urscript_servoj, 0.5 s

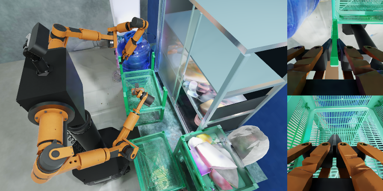R joints 143 -102 -128 -64 52 76 -37, 433 190 210, 9 69 -72, 99 -13 0, 0. L joints -148 -70 137 -92 -92 136 -69, 359 349 374, -55 5 -84, -9 -100 -1, 12. Camera 271 -599 1195, 16 58 -80, 96 -27 0
servoj([2.5004, -1.7778, -2.2427, -1.1123, 0.9149, 1.3293, -0.6443]) # right
rq_move(255) # right
servoj([-2.5759, -1.2185, 2.3883, -1.6123, -1.6039, 2.3765, -1.1974]) # left
rq_move(212) # left

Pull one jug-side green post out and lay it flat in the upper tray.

servoj([2.5305, -1.7678, -2.2918, -1.1026, 0.9472, 1.3215, -0.6127]) # right
rq_move(253) # right
servoj([-2.6040, -1.2202, 2.3851, -1.6039, -1.6356, 2.3886, -1.2184]) # left
rq_move(255) # left
